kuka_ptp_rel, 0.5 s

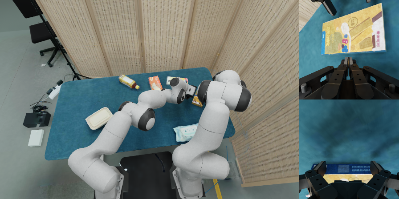R joints -20 38 -16 -110 53 131 0, 529 -521 25, 22 40 -89, -87 49 0, 85. L joints -36 69 -16 -63 -12 163 54, 590 -399 38, 19 -56 -80, -76 43 -48, 2. Camera -134 -22 1136, 54 -2 -84, -6 -100 -2

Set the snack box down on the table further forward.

R: PTP_REL {A1 -0.12, A2 -0.03, A3 0.08, A4 0.04, A5 -0.09, A6 0.02, A7 0.06}
L: PTP_REL {A1 0.00, A2 -0.11, A3 0.00, A4 -0.09, A5 -0.03, A6 -0.01, A7 0.00}
L: GRIP(0.1)
